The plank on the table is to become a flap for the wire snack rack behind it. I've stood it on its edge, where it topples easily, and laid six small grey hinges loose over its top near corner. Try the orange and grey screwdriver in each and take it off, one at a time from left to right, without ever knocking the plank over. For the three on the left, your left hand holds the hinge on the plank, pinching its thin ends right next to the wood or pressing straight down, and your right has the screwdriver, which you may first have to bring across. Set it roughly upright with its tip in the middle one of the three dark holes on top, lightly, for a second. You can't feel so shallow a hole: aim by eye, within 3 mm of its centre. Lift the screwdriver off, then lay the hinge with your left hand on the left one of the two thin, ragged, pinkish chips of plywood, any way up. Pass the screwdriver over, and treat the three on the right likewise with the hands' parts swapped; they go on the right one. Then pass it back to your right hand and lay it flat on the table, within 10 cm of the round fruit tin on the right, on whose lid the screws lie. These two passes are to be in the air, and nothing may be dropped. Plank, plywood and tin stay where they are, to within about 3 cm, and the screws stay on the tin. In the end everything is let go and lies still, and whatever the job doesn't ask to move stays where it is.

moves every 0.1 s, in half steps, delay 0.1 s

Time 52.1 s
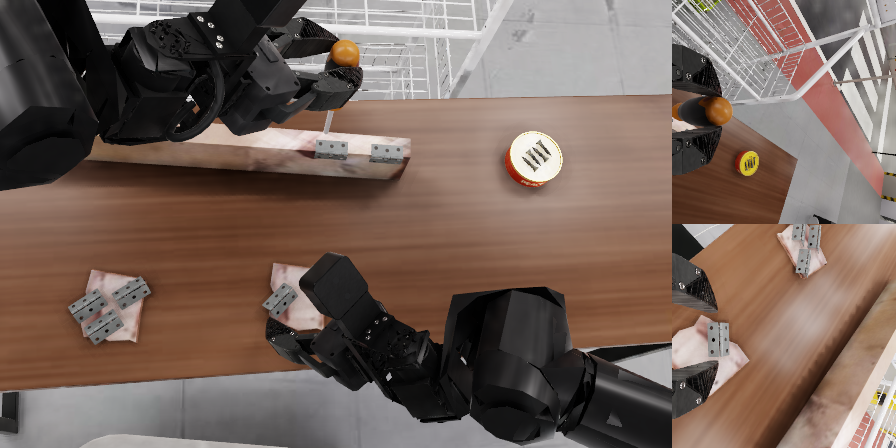C571 R516725297456579543570500571050e617651238 L527662343568556547557501418030e423643269

R524460564515548507500 L512506501
R520466566515552509500 L502506500
R522470570515554507500 L498506500
R523472572515554507500 L498506500
R523472574517554509500 L498506500e492490503
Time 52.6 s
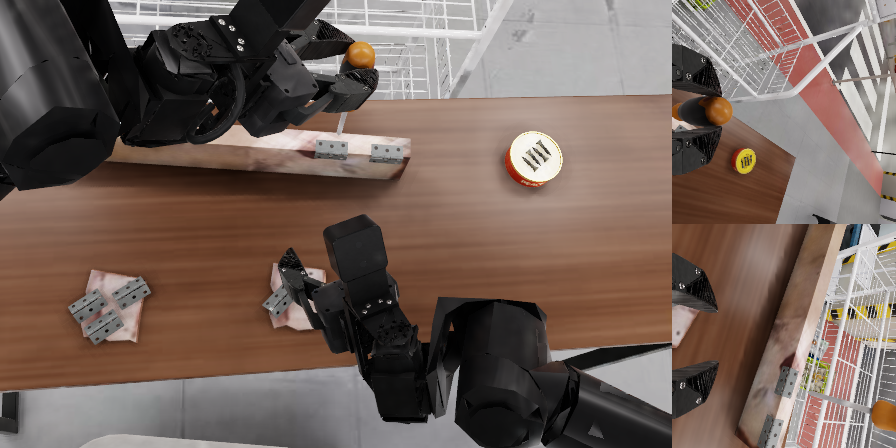C571 R524715314479569569594496533050e612657235 L530662343568556548557501418030e425643270

R523472572517554509500 L498506500e492488503
R518486571517540507505 L496504502
R511496571518526504505
R511506555514514501500
R501508538510504501500
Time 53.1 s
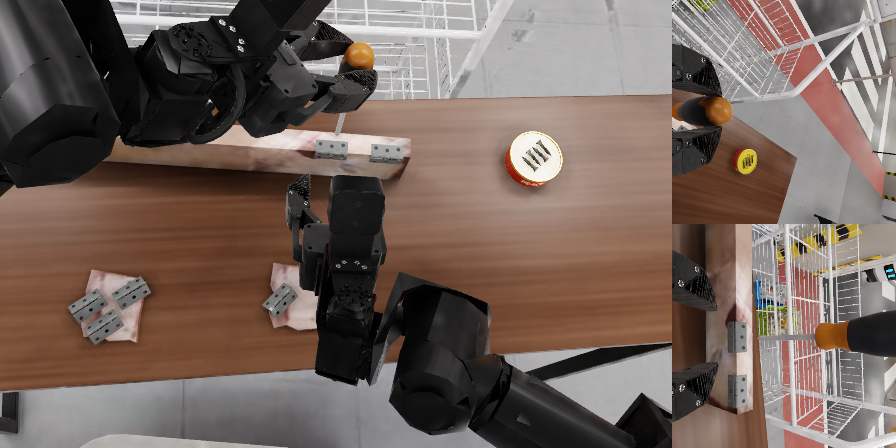C571 R528710332502556583600500498053e599668234 L530663343567557547557501418030e424642270

R502506520
R501502506
hold
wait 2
R501504512 L496510500
R502510522 L494520501
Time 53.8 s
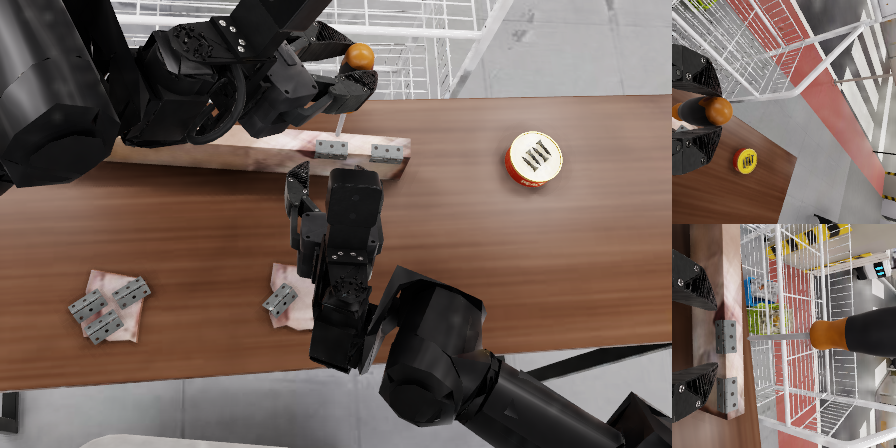C571 R528712336503553585600500497054e597669235 L530663343567557548557501418030e424642270

R502512524500500500493 L496526498
R502510522500500500493 L501524494
R503506514500500500476 L504514496
R505500506500500500478 L504506496
R502498502500500500484
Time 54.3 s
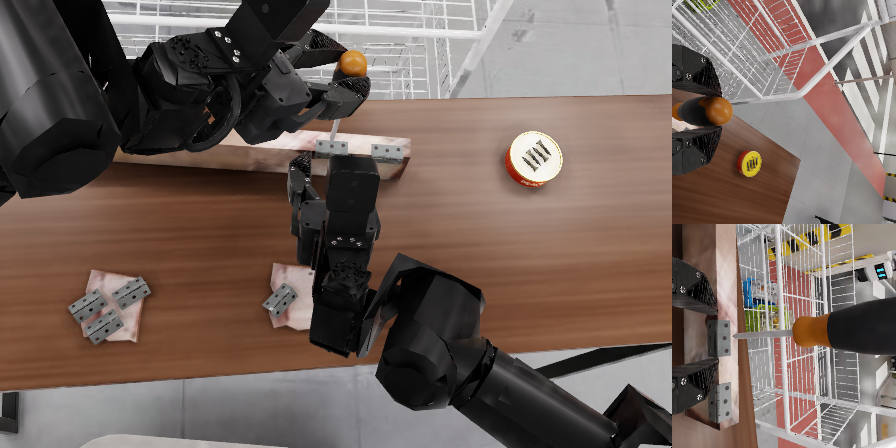C571 R528714340502554584600500498043e596669237 L529667344567557548557501418030e423643269

R504498502502500498490
R504498502502500498490
R504500502500500500490
hold
hold
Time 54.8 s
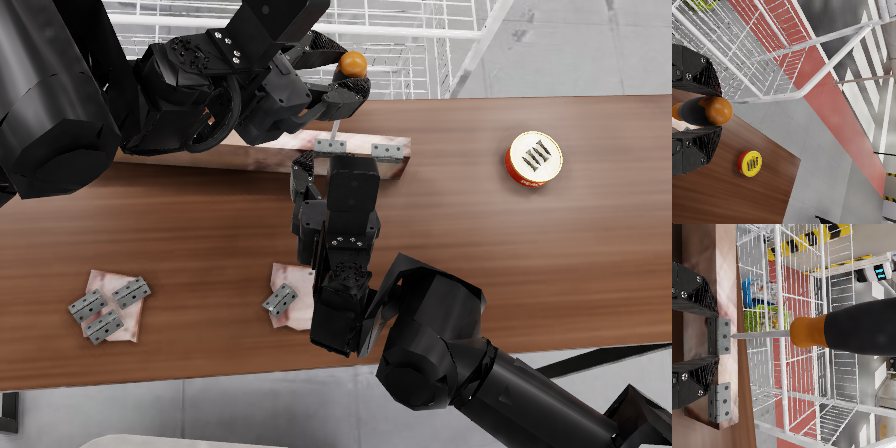C571 R528714340502553585600500498040e596669237 L529667344567557548557501418030e423643269

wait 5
L498504500
L498510502
L498512502
L498512500
L496510502
